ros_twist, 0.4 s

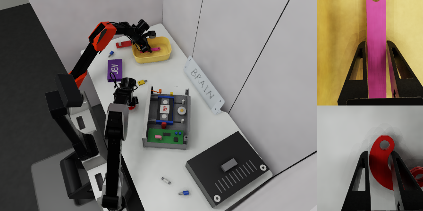R 239 105 31, -6 44 -90, 98 -14 -14, 21. L 535 420 31, 55 -13 -82, -24 -97 -1, 21. Camera 107 -571 1157, 23 45 -86, 90 -45 0

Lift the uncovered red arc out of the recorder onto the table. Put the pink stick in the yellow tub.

right_twist: {linear: {x: 0.000, y: 0.001, z: -0.017}, angular: {x: 0.00, y: 0.00, z: 0.00}}
right_gripper: {position: 0.000}
left_twist: {linear: {x: 0.001, y: 0.001, z: -0.018}, angular: {x: 0.00, y: 0.00, z: 0.00}}
left_gripper: {position: 0.000}
